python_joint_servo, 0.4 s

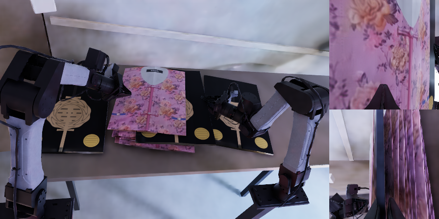R joints 17 117 32 75 -28 81, 399 -197 85, 70 70 -15, -6 -15 -99, 9. L joints -21 112 71 -8 41 -40, 405 125 105, 22 -80 -56, -7 -59 81, 0. Camera -256 190 755, 65 -22 -73, -14 -97 17
right.servo_j([0.293, 2.038, 0.558, 1.307, -0.482, 1.419])
right.gripper.move(0.009)
left.servo_j([-0.368, 1.960, 1.245, -0.134, 0.722, -0.700])
left.gripper.move(0.000)

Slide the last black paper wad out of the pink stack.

right.servo_j([0.238, 2.038, 0.549, 1.319, -0.540, 1.400])
right.gripper.move(0.000)
left.servo_j([-0.372, 1.968, 1.245, -0.120, 0.715, -0.710])
